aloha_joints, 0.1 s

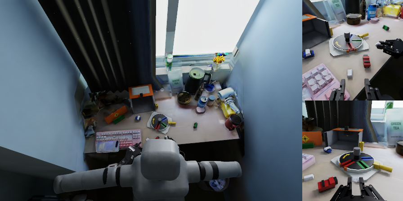R joints 6 51 -87 -109 11 -26 -62, 294 -87 49, 93 35 -8, 36 -93 0, 16. L joints 9 75 69 -128 -23 -19 30, 241 103 68, 70 -64 -31, -67 -74 0, 42. Camera -105 27 1335, 50 -1 -87, -5 -100 -2
[0.160, 1.310, 1.208, -2.243, -0.407, -0.334, 0.518, 0.60, 0.104, 0.887, -1.518, -1.909, 0.198, -0.448, -1.090, 0.22]

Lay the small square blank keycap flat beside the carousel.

[0.160, 1.310, 1.208, -2.243, -0.407, -0.334, 0.518, 0.61, 0.000, 0.834, -1.474, -1.780, 0.103, -0.543, -1.144, 0.15]
